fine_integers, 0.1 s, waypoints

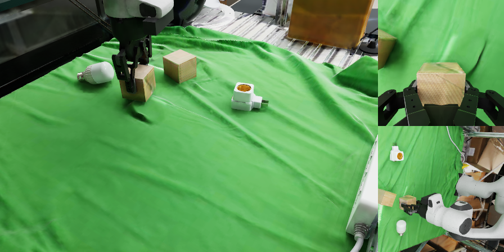R 529 113 52, -1 0 -100, -97 -25 1, 56. Camera 69 -334 418, 65 44 -62, 54 -84 -3
52923,11317,5237,24776,-19278,-95,5635

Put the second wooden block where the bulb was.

53427,11467,3636,24893,-19149,-19,1617
